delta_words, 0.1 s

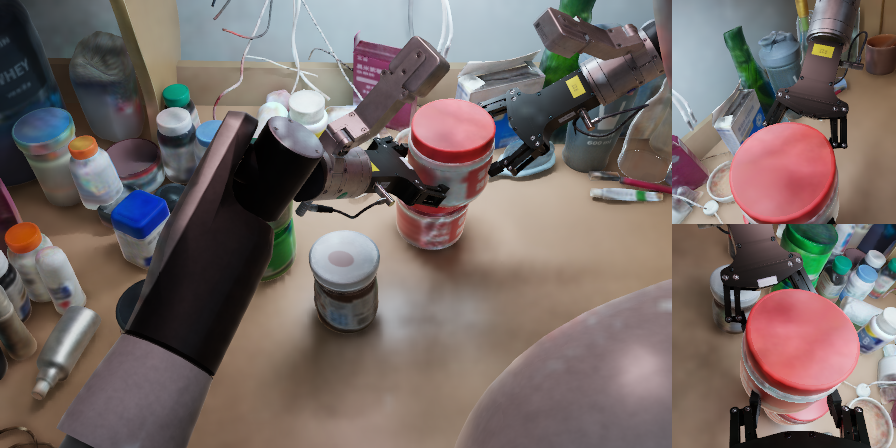R 180 549 645, -81 58 -6, -24 -24 94, 63. L 92 556 604, 62 53 58, 57 20 -80, 64. Camera 726, -1 73 68, 100 1 0

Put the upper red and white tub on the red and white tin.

R left 16 down 5 away 25 cw 1 tipleft 1 close 6 L away 34 tipaway 1 cw 3 close 10
